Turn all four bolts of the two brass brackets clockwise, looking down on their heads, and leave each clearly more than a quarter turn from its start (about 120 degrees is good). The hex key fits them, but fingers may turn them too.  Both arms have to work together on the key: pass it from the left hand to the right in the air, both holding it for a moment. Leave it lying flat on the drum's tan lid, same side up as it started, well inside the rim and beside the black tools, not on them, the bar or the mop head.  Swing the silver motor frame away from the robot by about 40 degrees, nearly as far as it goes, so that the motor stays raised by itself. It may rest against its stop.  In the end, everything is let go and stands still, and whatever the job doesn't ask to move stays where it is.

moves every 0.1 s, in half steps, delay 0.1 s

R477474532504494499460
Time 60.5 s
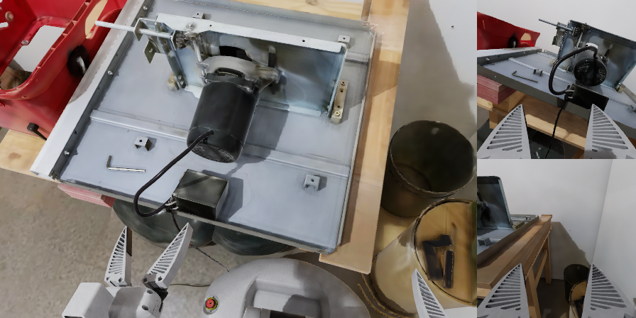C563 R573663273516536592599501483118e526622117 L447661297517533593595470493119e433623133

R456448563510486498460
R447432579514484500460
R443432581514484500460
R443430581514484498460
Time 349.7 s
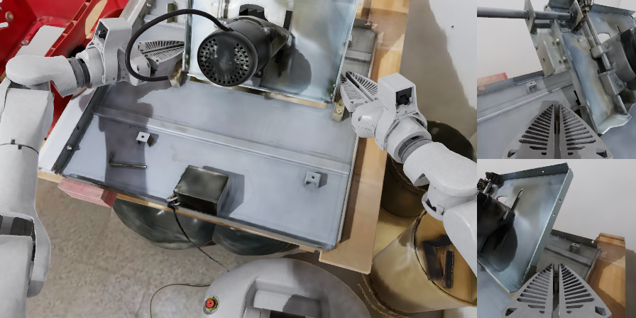C563 R541663378473535590596500529007e574651222 L453661405570543557563501422006e403605272

R500506498498510500500
R500506498498510500500
R500506498498508500500
R502506498498508500500
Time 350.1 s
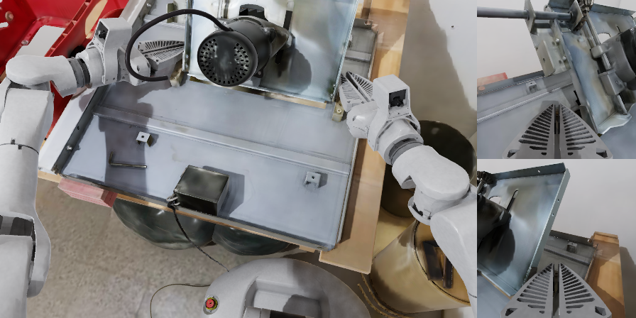C563 R541663378479535591598500522007e571653221 L453661405570543557563501422006e403605272

R502506498500508500500
R500506498500508500500
R500506498
R500506498
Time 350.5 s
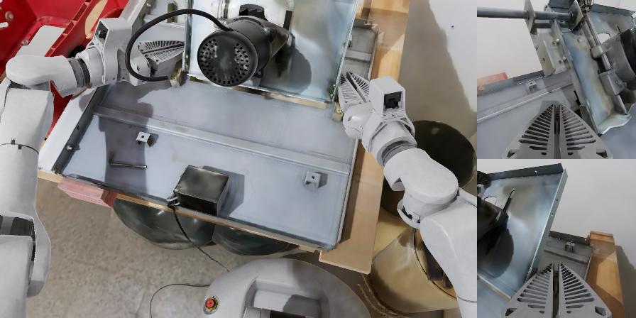C563 R541663378484535592599500517007e568654221 L453661405570543557563501422006e403605272

R502506498
R502506498e488502502
R502506498e488502502
R500506498
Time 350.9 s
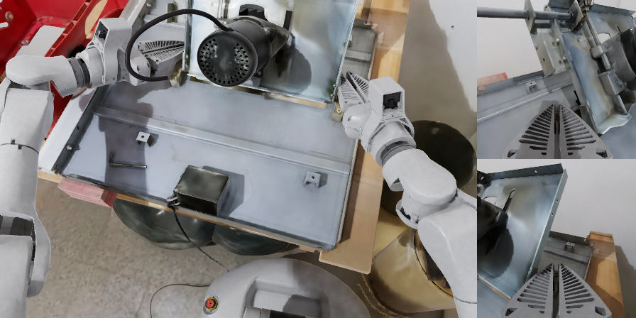C563 R541663378484535592599500517007e567654221 L453661405570543557563501422006e403605272

R500506498
R500506498
R502506498
R502506498
R500506498498502500514 L500498500500500498514
R500506498498502500510 L500500500500500498512
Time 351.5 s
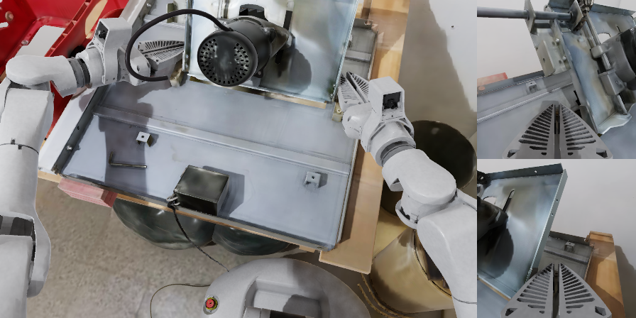C563 R541663378484535592599500517009e566654221 L453661405570543557563501422008e403605272

R502504500498502500505 L502500498500500500508
L504498497
Le503496504
hold
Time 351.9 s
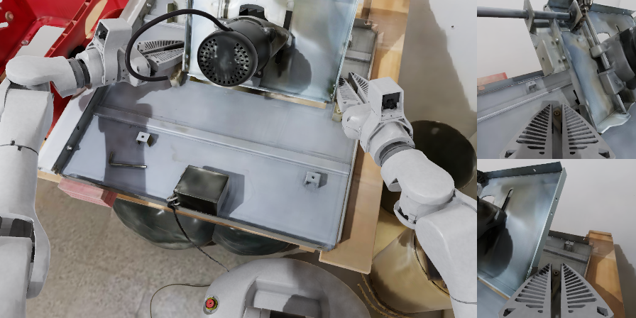C563 R541663378485535592599500516015e565655221 L453661404570543557563501422016e403605272

R500502500 L498496502
R500500500 L498496500
R500496500 L496490501
R498492500 L496486499
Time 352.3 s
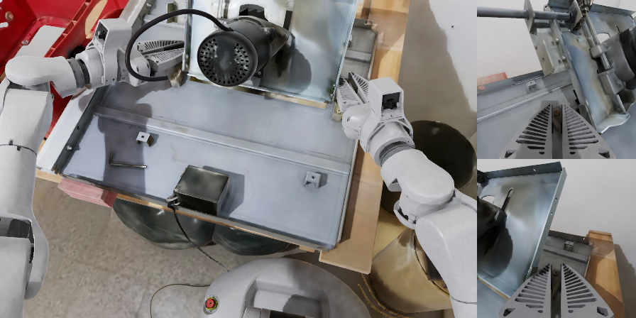C563 R541663378485535592599500516015e565655221 L453661404570543557563501422016e403604272

R506474497 L496466499
R513456496 L495450497
R519448482500492500500 L476454480494494503500
R522454466498486498500 L458470461489486508500
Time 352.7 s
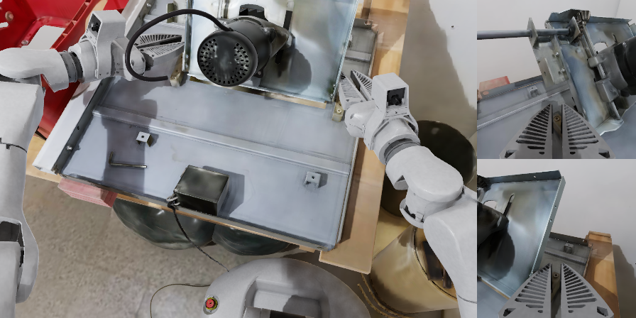C563 R542659376484537592598501517015e567654222 L452654403569544557564500423016e399604269

R524462463497486496500 L451486452488484510500e440520439
R519466458497482496500 L451498444488486510500
R518466450498480498500 L451500444488486510500
R523466447497480496500 L451496442488486510500
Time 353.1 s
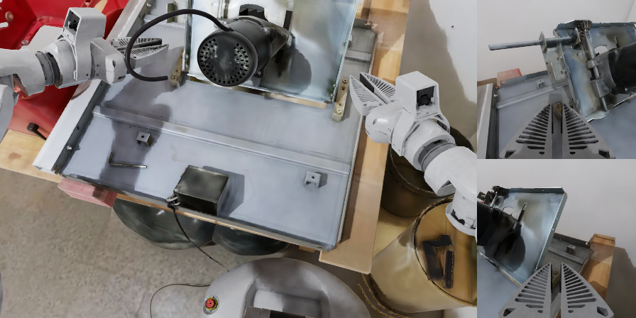C563 R545652368472539588595501530015e577651220 L442649394560552561572499430016e388607258

R516484465497488496500 L469498463491490508500
R513486459497492496514 L472502458489490508526
R504480440496490499514 L468496447485486507526
R506480440495490497509 L466498443485484509515
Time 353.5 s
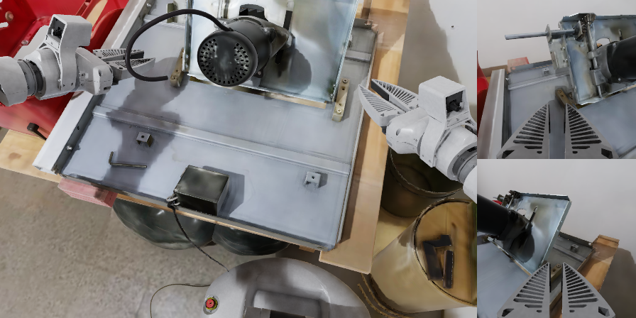C563 R547647358464541584592501539023e586648217 L435648385551560561578498437033e383606252

R499486437495492497500 L473504442485484509500
R496486432495494497500e537488467 L479510437481482507500
R492490432496494499500e538488465 L483510440481484507500
R503488437497496496500 L489508439481484507500
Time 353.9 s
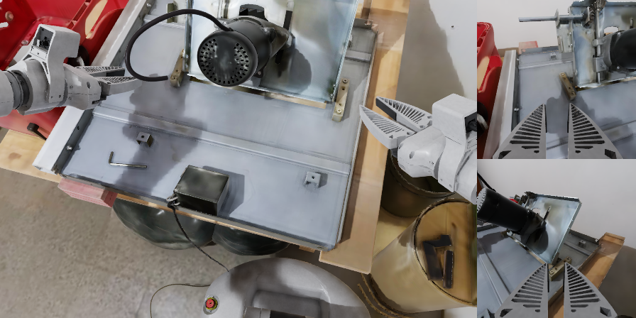C563 R545644345459544580590501544028e592646212 L429649373540570559585496448041e379604247

R498490431497496496500 L471502442483482509500
R494492434495494497500 L461498442484478511500e477400472
R494492434495494497500e537480467 L458498434480476512500e483408475
R494488430495494497500e542474462 L455492431480472512500e491422481
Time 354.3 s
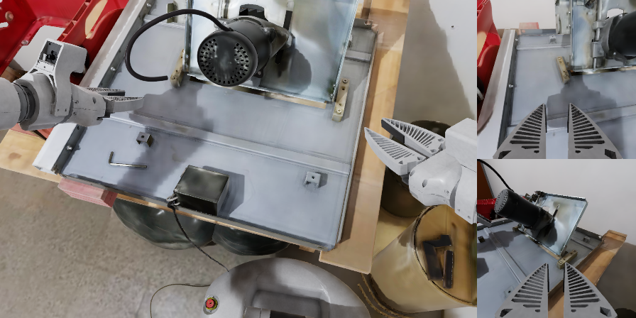C563 R544641331457547577588502548028e596645207 L428653362532578553590494456041e376592244

R501488437497496494500 L456488437482474511500e493440485
R497490436497496494500 L459492432480474512500e496448489
R495490436497496496500e528480465 L465488439483476509500
R494490442498496498500e537472457 L472484454487480508500
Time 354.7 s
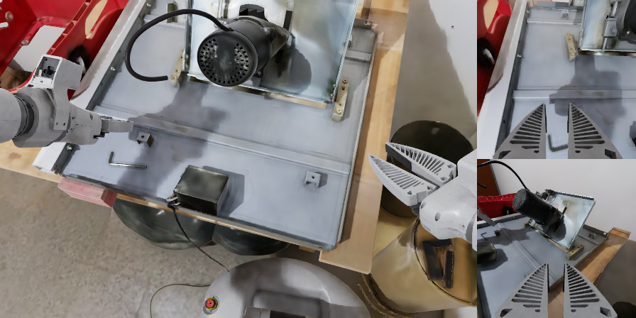C563 R543638317455549574586501551028e601642201 L423655348519587545596494471041e375582242

R500494464 L480484477493488505500
R500500486 L491486483496490503500
Re527470479 L492492477494490503500e498468490
R502496502e534460474 L492494477494492503500e498458490
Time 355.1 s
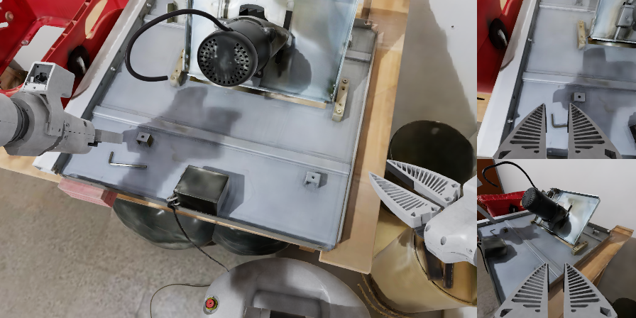C563 R542638311454550573585501552028e605640196 L419654342512591540598497480041e375578241

R507498503 L493466497500492500500
R505498503 L498464502502492500500
R503494504e523466484 L501462508504494499500
R503492504e529458479 L504464509506496499500
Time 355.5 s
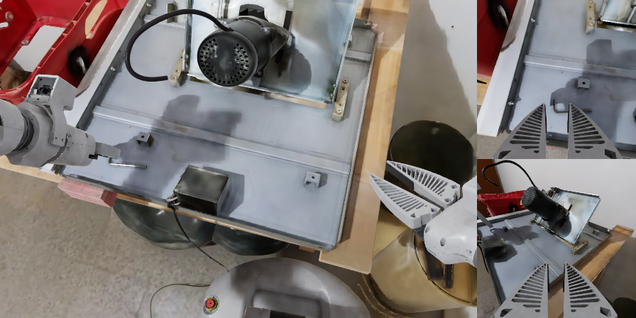C563 R542638310454550573585501553028e609635191 L417658335507594533599498485041e375571241

R505498503 L503468508504496499500
L503474504
R500494502e513476494 L502468510506496499500
R498494502e517472491 L501476506
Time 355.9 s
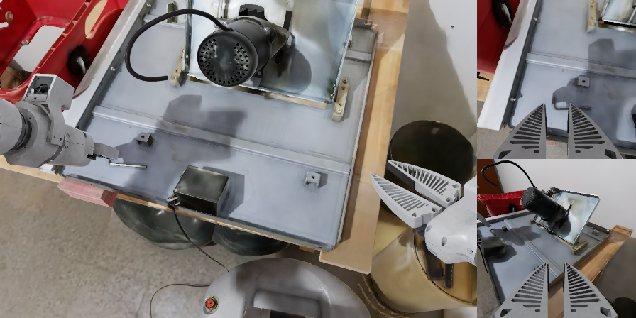C563 R543638311455551573585501552028e612630188 L417657333506595532599498487041e375567240

L502474510
R500496502 L504480511
R503494504 L506484509
R503492504 L503488508
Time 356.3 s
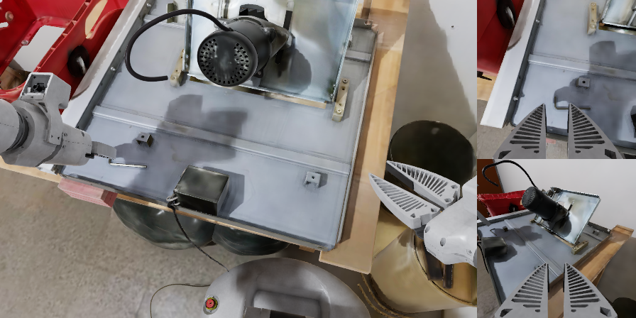C563 R542638310454551573585501553028e614628186 L416655334505594533599499488041e374565239

R503492504 L503490506
R501494504 L503494504
R501494504 L503492506
R501494504 L505494503
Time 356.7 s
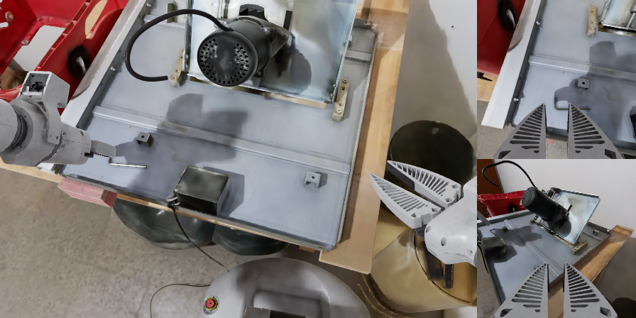C563 R542638310455551573585501552028e614627186 L416655334505594534599499488041e374564239

R501494504 L505496503
R501494504 L503496504
R501496504 L502498502
L502498502
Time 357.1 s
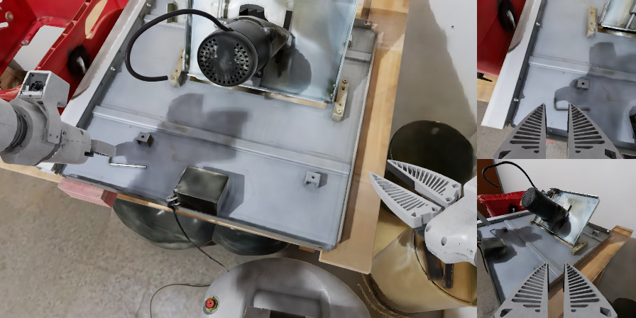C563 R542637311455550573585501552028e614627186 L416654334505594534599498488041e374564239

L503496504
L503496504
L502496502
L502496502
L503496504
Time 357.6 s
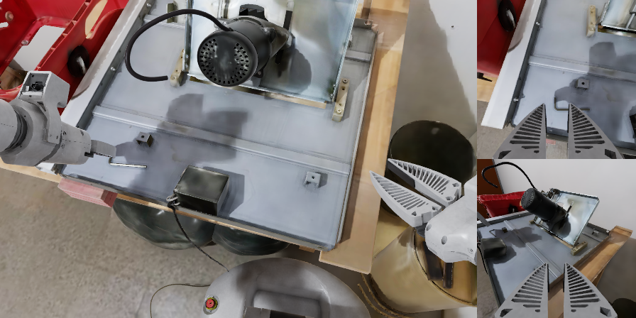C563 R543637311455550574585501552028e614627186 L416654334506594534599498488041e374564239

L502498502
L502498502
L503496504
L505496503
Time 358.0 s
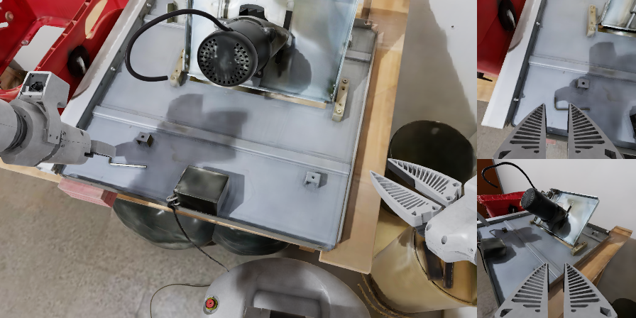C563 R543637311455550574585501552028e614627186 L416655334505594534599498488041e374564239

L503496504
L503496504
L504496501
L502496502
L499508514500500500495
L496518525500500500495
L499516518500500500492
L500514512500500500492
L500514514500500500492
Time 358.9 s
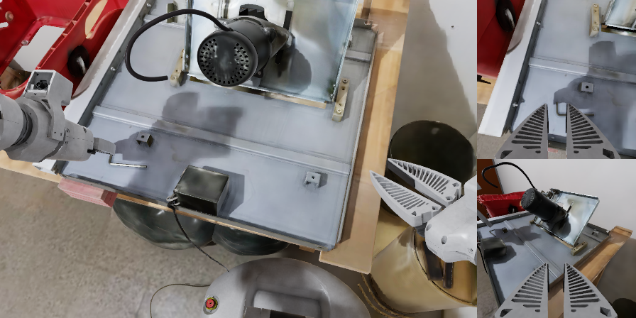C563 R542637311455550574585501552028e614627186 L415658337505594534599499488032e376563241

L500514512500500500492e508486509
L501508508500500498492e505484505
L505484519506500497500
L504496511
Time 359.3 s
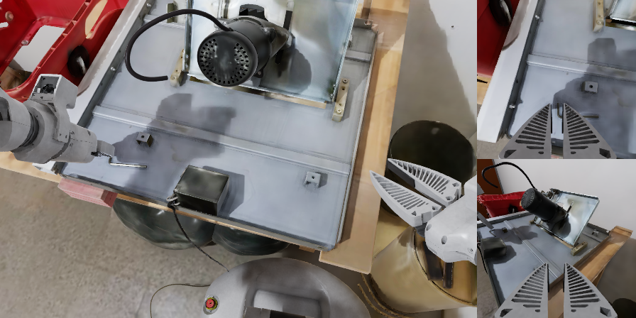C563 R542637311455550574585501552028e614627186 L415661338505594533599499488019e377562243

L503506504
L502510502
L504510501
L504508499e504488501
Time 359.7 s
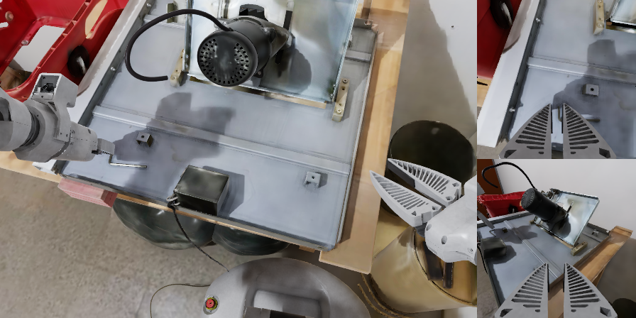C563 R542637311455550574585501552028e614627186 L415662339505594534599499488019e377562243

L504504499e504486499
L507482515
L500500500500500500500
L500500500
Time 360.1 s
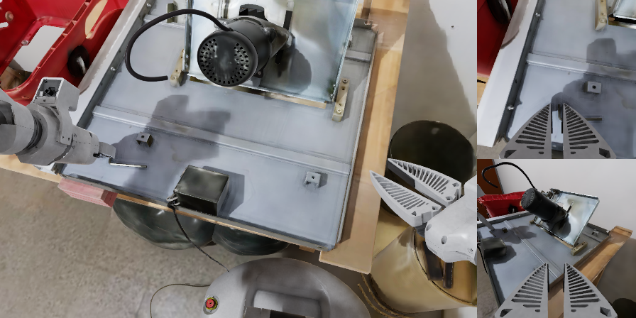C563 R542637311455550574585501552028e614627186 L415664338505594533599499488019e377562243

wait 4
L502500502
L503502504
L505502503
L505502503
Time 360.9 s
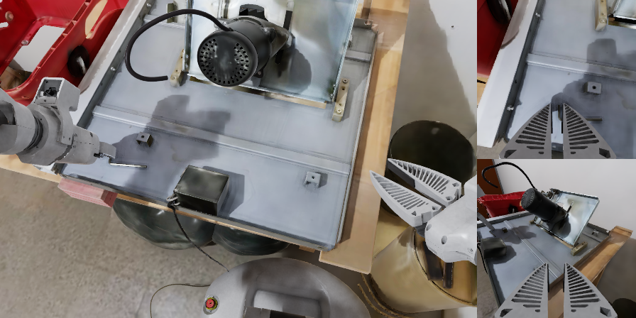C563 R542637311455550574585501552028e614627186 L415664338505594533599499488019e377562243

L505502503
L505502503e507482505
L505502503e509480505
L500500500
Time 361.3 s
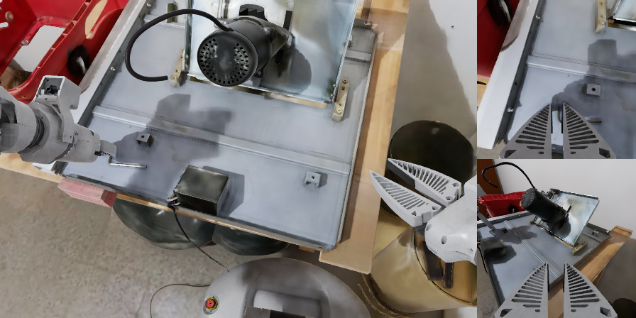C563 R542637311455550574585501552028e614627186 L415664339505594533599499488018e377562243

L500500500
L499508494
hold
hold
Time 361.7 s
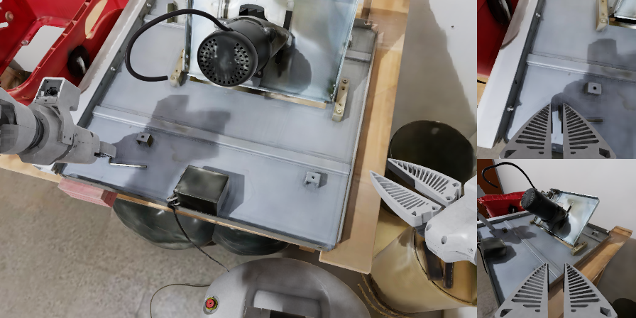C563 R542637311455550574585501552028e614627186 L415664339505594533599499488018e377562243

L502502500
hold
hold
L502502500
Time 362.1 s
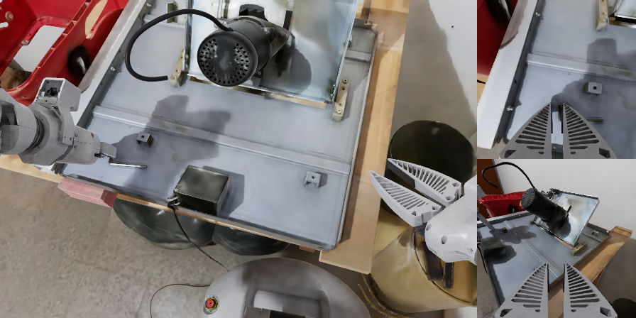C563 R542637311455550574585501552028e614627186 L415665339505594533599499488018e377562243

Le504484501
L502502500e507480503
L500500500500500500500
L500500500500500500500
L499506496
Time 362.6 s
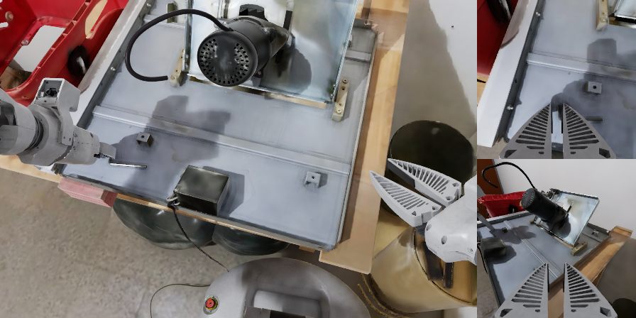C563 R542637311455550574585501552028e614627186 L415664338505594533599499489018e377562243

hold
hold
L502500500500500500482
L502500500500500500482
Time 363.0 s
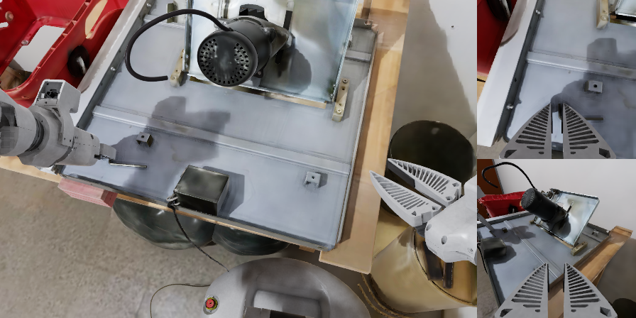C563 R542637311455550574585501552028e614627186 L415665338505594533599499489011e376562243

hold
hold
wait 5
L500470500
L500440500
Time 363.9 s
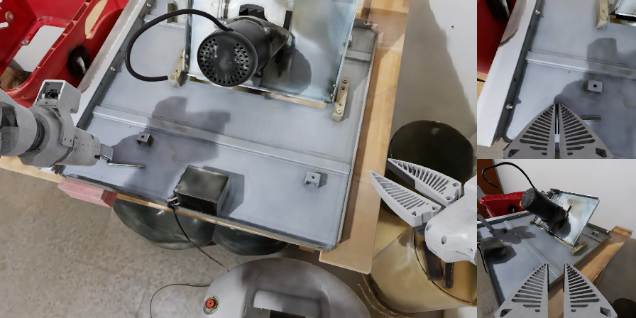C563 R542637311455550574585501552028e614627186 L415664337505595532599499489004e377562243

L497450505
Re506488499 L509454494
Re506488499 L521448480
L537454467e496480480
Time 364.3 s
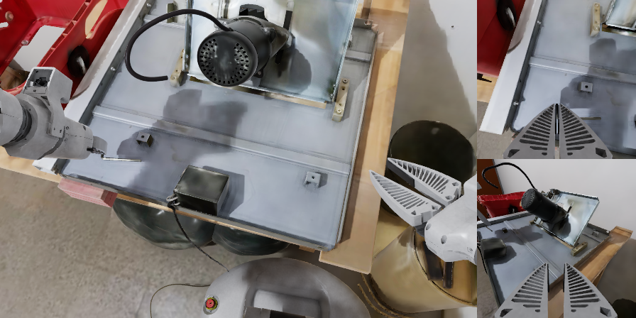C563 R542637311455550574585500552028e614627186 L416655336505595532599499489004e377559242

L546468459e499466474
L553452468506500499497
L536450496510502498497
L538456497510502500497
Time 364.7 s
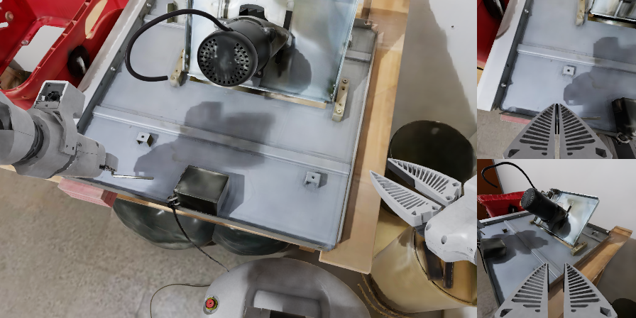C563 R543637311455550574585500552028e615626186 L425652326505595530599499489004e377554238

L550476473e514454487
L558468469
L564466481506508499497
L565482478502516500497
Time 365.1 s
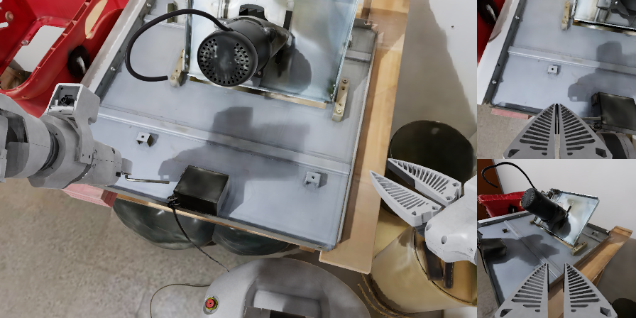C563 R543637311455550574585501552028e615626186 L435647320505595532599499488004e379546236

L567488476500520500497e534442506
L567496478500520500497e545434510
L567490490504520501497
L568492492502520502497
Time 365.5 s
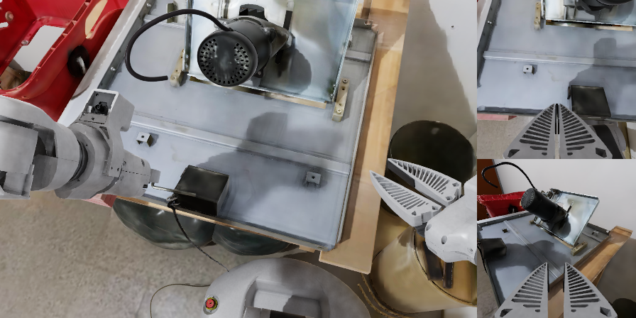C563 R542637311455550574585501552028e615626186 L449645316510594531597498475004e385537237

L541502491500514502497
R488492476493496495500 L543506488498514502497e539464511
R475486454486494490500 L563500489500518500497e549458516
R479482449487494484500 L567496490502520502497
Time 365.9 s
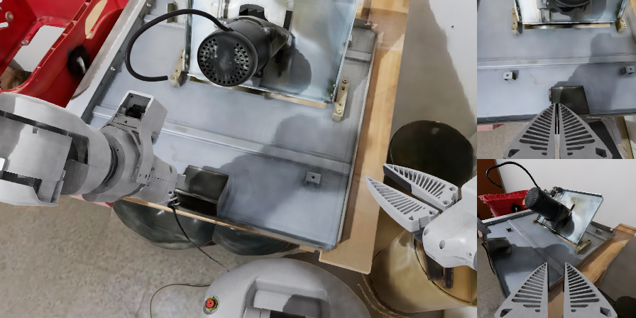C563 R540636307453553570584503554028e616623187 L460645314514594530593498464004e392531240

R493488471494498487500 L541500493500512502497
R493490471494498489500e513458516 L543502492500512502497
R480486455490494488500e515438518 L563498489500518500497
R477484449489494486500 L571502485500520500497
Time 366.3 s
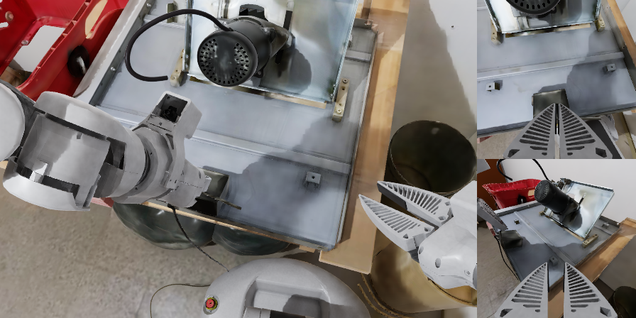C563 R535634298455562564583502556028e620611190 L472644312516594530589499454004e399526244

R493486473496496489500 L541504493500512500497
R491488473494496489500 L542502495500512500497
R478484455490496488500 L562496493500518500497
R482468458493496485500 L571500489500522500497
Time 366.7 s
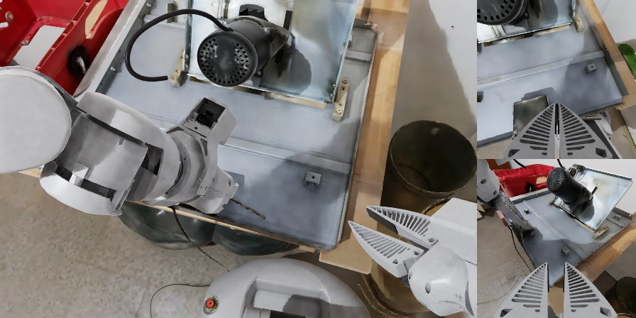C563 R531634289456570556581503559028e623598194 L483643310520594528583498445004e406524247

R490460477500496488500 L541504493500514502497
R485462482502494487500e496494570 L541504491500512502498
R482466489504494489500e492498570 L561498489500518500497
R476476488503492491500 L571500487500520500498
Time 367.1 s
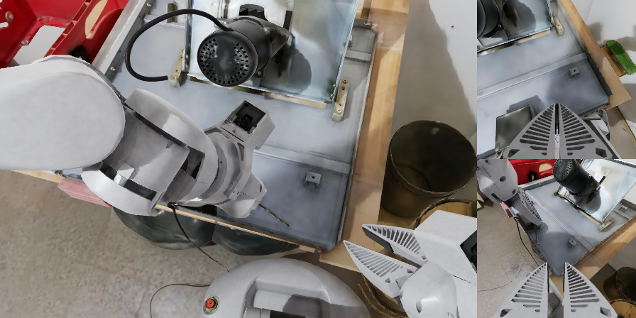C563 R528633283460576551580503559028e623594202 L492643308522594526578499437004e412522250

R486488492501496494500 L541502493500512500498
R491498506 L539502491500512500497
R490512510e501492504 L549498491500516500497
R490516510e500492502 L547502492500516502498
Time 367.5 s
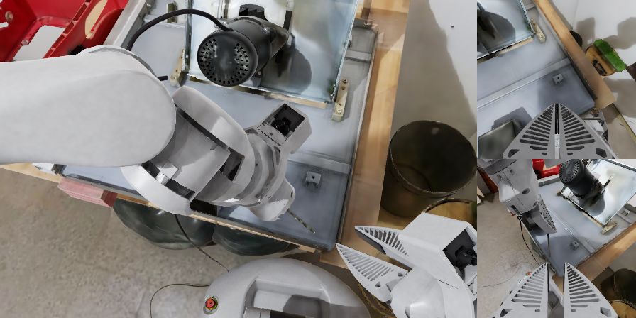C563 R525632281461577550579500562028e622594210 L505643306526594523570498428004e420522254

R494504513 L535502494500512502497
R495506509 L530502495500510500498e517508515
R497506505 L520500496e508508513
R495510507 L506502499
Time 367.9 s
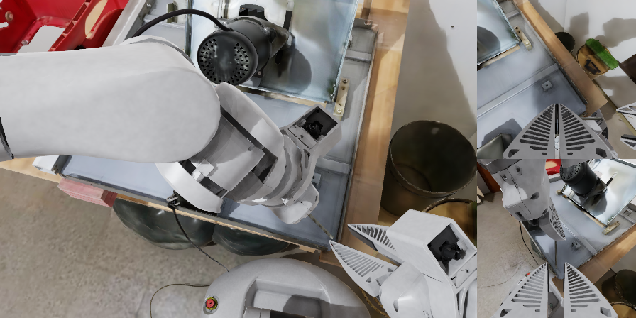C563 R524633283461577551579499562028e622594211 L513643304528594521564498423004e425522256

R493514507
R493514507e499500504
R493514507e500496500
R495504507
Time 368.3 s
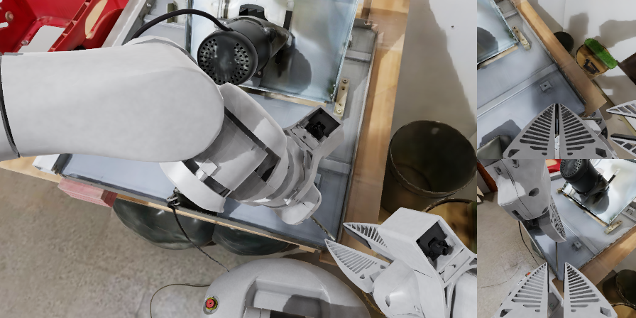C563 R522636284461577550579499562028e621595212 L513643304528594521564498423004e425523257

R497504507
R497508507
R495510505
R496508503
